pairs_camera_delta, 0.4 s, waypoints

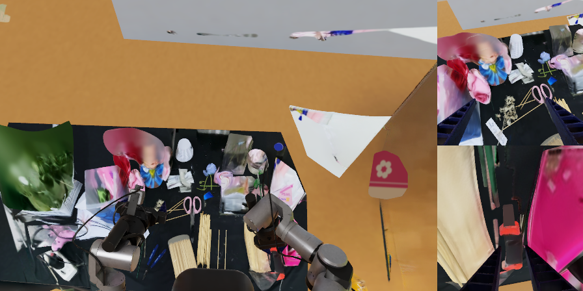R 215 404 1302, 23 63 74, 97 -19 -14, 35. L -238 187 1176, 17 -43 89, 97 21 -8, 103. Camera 1371, 1 -48 -88

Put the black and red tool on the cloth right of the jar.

R: position x=+4 y=+9 z=+17 rotation rx=-0.6 ry=+0.7 rz=+0.6 grip=-2
